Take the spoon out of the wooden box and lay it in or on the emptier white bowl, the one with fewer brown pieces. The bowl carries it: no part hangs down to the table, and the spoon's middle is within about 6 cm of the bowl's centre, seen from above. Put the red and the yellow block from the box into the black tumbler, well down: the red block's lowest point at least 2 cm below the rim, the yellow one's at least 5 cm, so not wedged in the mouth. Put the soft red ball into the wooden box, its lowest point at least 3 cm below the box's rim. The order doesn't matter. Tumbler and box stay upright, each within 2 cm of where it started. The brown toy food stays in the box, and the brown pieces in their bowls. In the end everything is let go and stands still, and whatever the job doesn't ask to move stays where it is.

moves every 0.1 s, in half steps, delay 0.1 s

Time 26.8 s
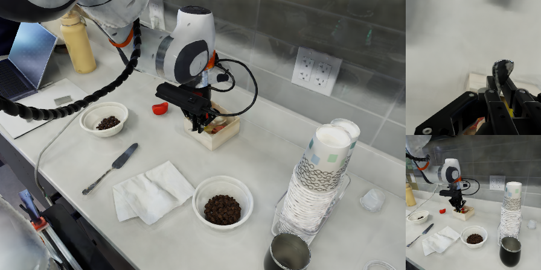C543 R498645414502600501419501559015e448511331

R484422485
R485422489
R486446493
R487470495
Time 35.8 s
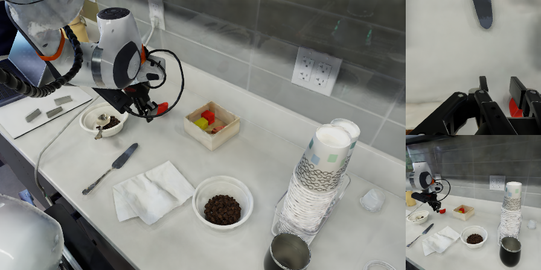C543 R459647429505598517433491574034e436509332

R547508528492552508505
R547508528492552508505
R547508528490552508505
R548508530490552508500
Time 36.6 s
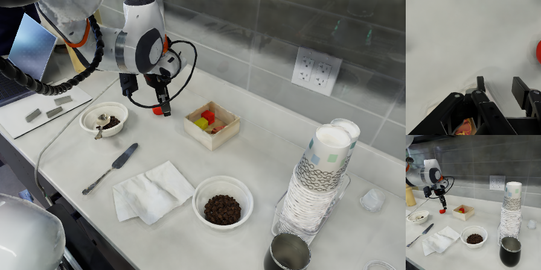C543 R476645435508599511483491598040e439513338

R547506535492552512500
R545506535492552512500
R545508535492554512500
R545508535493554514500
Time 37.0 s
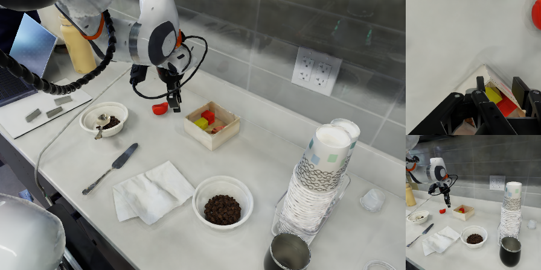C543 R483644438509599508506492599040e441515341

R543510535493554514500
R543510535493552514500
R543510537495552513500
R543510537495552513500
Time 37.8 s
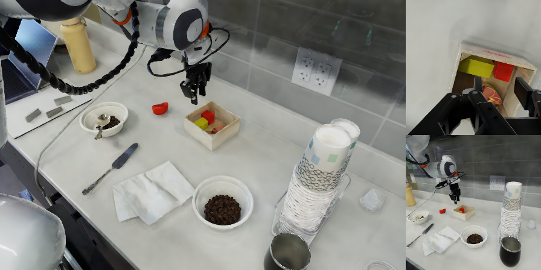C543 R499641444506600503555494583045e445521348

R505516523496520511500
R502516520496518511500
R502514518497518513500
R504514518497518513500
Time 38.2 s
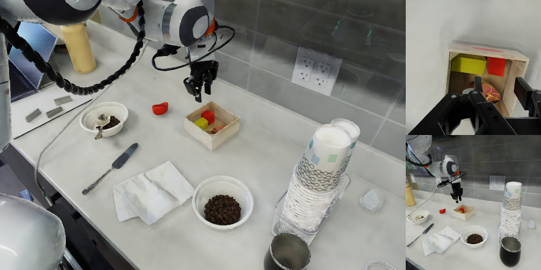C543 R503641446505600501565495576045e446524351

R506512517497518513500
R504514518496518511500
R499514515496512511500
R493516514498508511500
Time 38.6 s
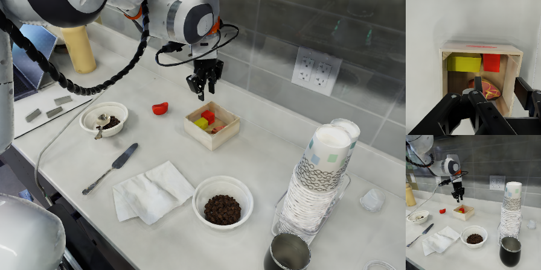C543 R506641447505600501571496570045e447525352

R488518511498504511500
R486516509498502511500
R486516509498502511500
R486516509498500511500
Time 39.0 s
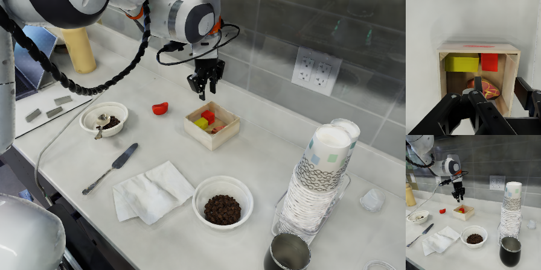C543 R506641447505600500572496569045e447526353

R490514508498500511500
R494512508499498506500
R497506505
hold
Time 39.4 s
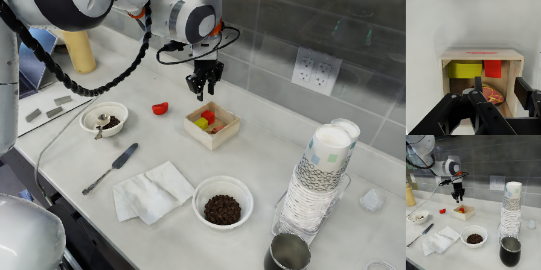C543 R504643448501600500573500568045e447527354

hold
R500496498
R500496498
R498498498
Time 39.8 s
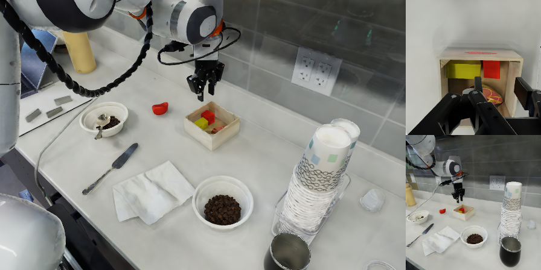C543 R505643448501600500572500569045e448528355

R495498497
R495498497
R497498497
R497496497
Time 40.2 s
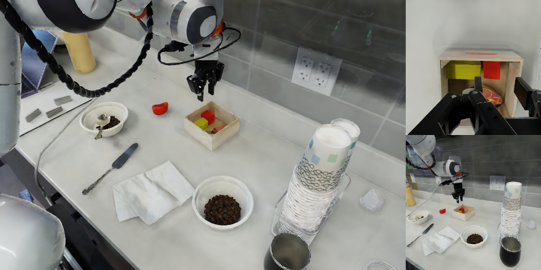C543 R504643449500600500572500569045e448528355

R499496496
R499496496
R503520497500498500500
R506542499
R508564498500496500500
R509582502
R510586506
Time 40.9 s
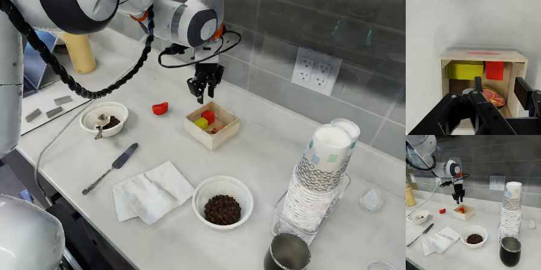C543 R504646448499600499571501570045e449529355

R508580508
R506570509
R506562507
R506544509
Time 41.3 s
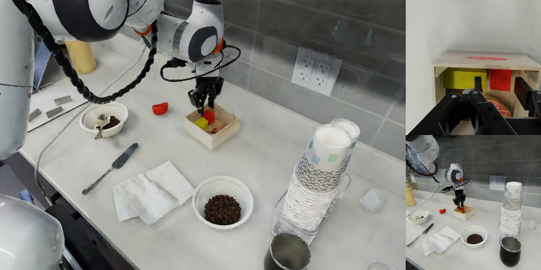C543 R505657447499600498571502570045e450533359

R506530509
R506518509
R506512509
R506510509
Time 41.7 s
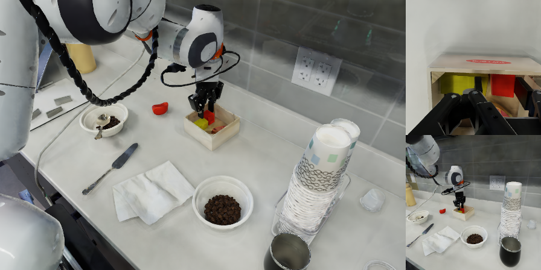C543 R505660447499600498571502570045e451535360

R504510507
R503510503502498500460
R500508502500498500460
R500504500500500500460
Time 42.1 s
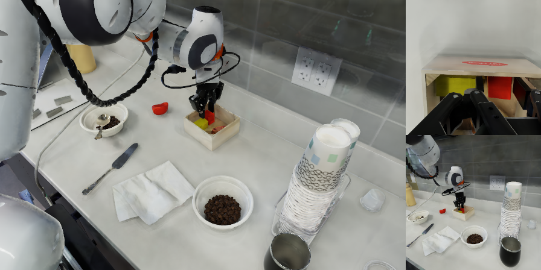C543 R505661448500600500571500571037e451535360

R500500502500500500468
R500500502500500500471
R500500502500500500472
R500500500500500500472
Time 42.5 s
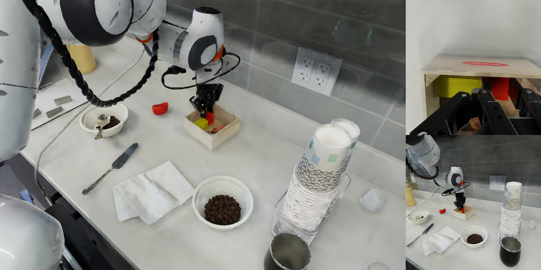C543 R505661448500600500570500571028e451535360

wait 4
R500482498
R497466495
R496446493
R496428491
R495412489
R495404485
R496402484
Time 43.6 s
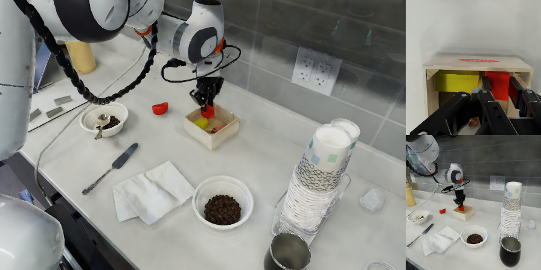C543 R505652450500600502570498571028e450532358

R498402484494500499490
R500428484494500499490
R502452481493500497490
R503474479491500498490
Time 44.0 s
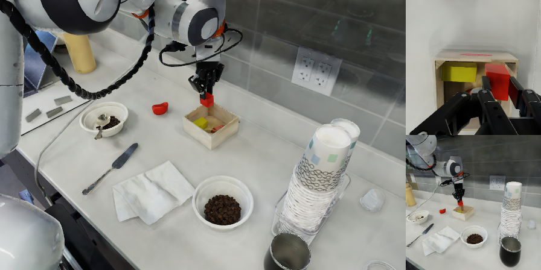C543 R505642451498600504570499571028e449528354

R503488479491500496490
R505490478491500496490
R506490480491500496490
R505488485493500495490
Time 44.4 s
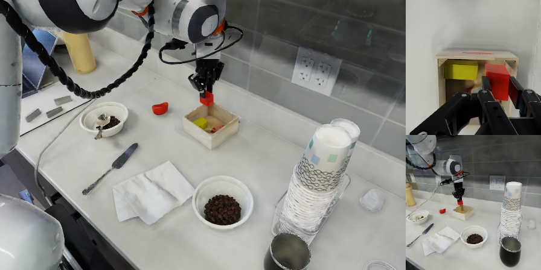C543 R505642450498600502570500571028e449527354

R502488491
R497490497
R496494499
hold
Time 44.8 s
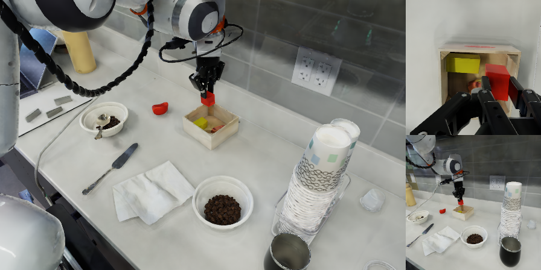C543 R505640448500600499570500572028e448527354

hold
hold
R502502498
hold
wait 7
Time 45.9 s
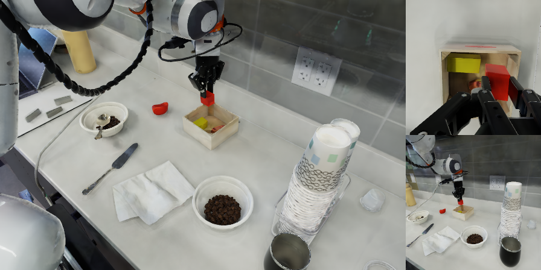C543 R505640448500600499570500571028e448526353

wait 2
R501498475502494502490
R503494448502486502490
R504490425502480502490
R504484411502476500490
R503480405504474499490
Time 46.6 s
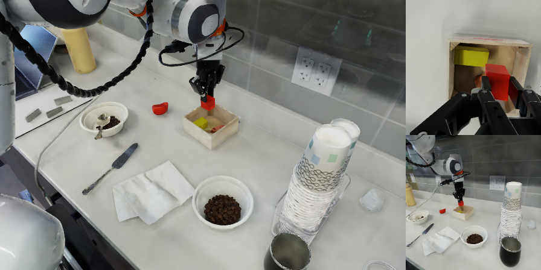C543 R506640440500600498566502575028e448523350

R499480404504472499490
R497480404504470499490
R497480404504470499490
R499480406504472499490
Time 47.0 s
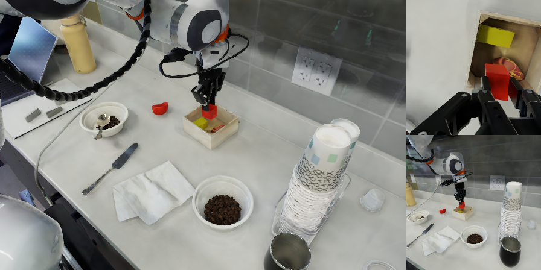C543 R506639427499600498556502583028e446517341

R501480405504472499490
R504482407506472499490
R504482407506472499490
R504480407506472499490
